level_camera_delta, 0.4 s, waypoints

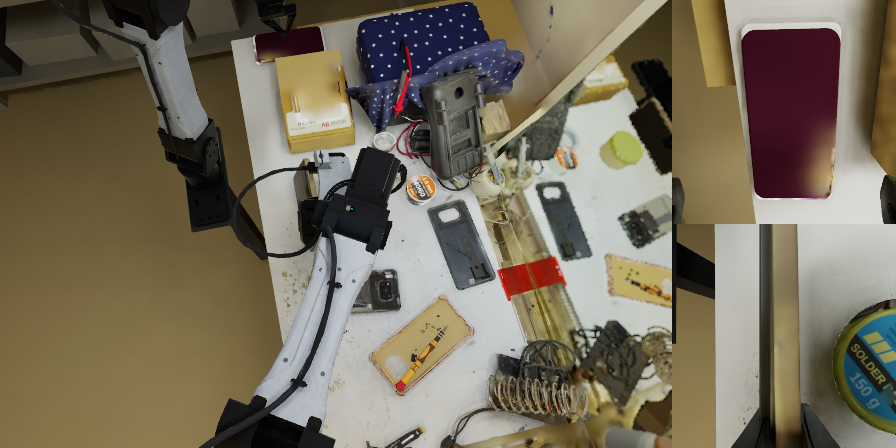R -36 652 208, -38 85 38, 93 32 20, 15. L -107 646 630, 12 99 3, 16 1 -99, 97. Camera 743, 0 96 28, 100 0 0

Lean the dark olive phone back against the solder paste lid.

R506499501500501499485 L498506496497501499501
